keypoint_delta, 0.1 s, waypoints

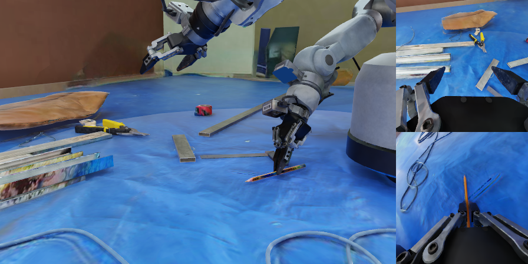R 168 251 716, -39 72 -58, -51 36 78, 7. L -81 49 768, -60 58 55, 67 -1 74, 101. Camera 266, 0 23 97, 100 0 0

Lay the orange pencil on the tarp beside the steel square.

R497499501495501506503496495
